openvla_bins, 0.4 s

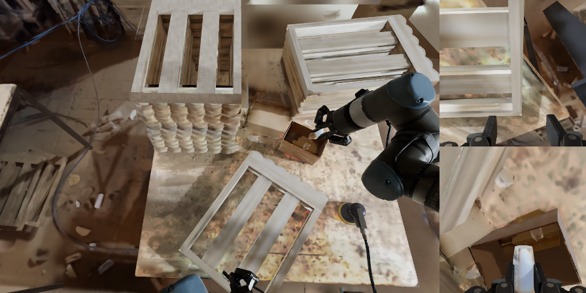R 317 -43 776, -23 23 95, 59 80 -6, 21. L 1 339 585, -38 9 92, -60 74 -32, 53. Camera 832, -2 -41 -91

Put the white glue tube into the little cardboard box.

124 129 128 128 128 130 1 128 128 128 128 128 128 153
